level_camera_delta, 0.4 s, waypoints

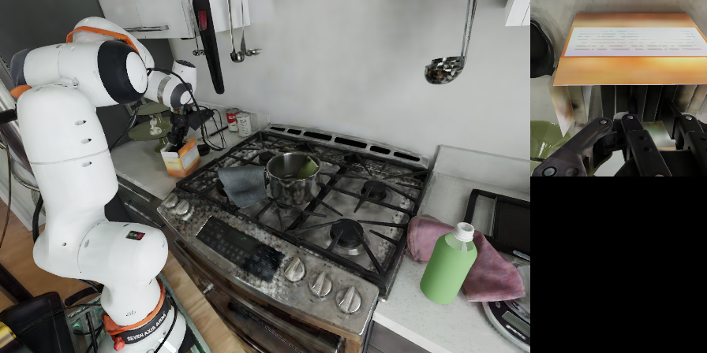R -417 462 971, -39 91 10, -28 -2 -96, 27. Camera 583, -6 56 83, 99 10 0

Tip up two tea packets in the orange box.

R498512509503498501501
